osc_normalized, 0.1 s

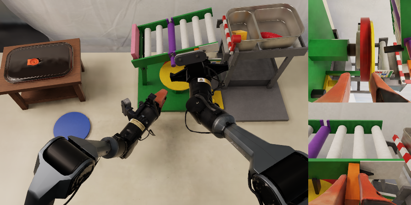R 514 -149 243, 96 -9 -26, -1 -95 31, 15. L 459 -43 118, 82 -58 -4, 2 -5 100, 23. Camera -2 -8 849, 51 -1 -86, -2 -100 0

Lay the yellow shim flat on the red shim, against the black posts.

[0.000, 0.000, 0.000, 0.000, 0.000, 0.000, 1.00, 0.007, -0.004, 0.004, 0.200, -0.132, 0.000, 0.84]
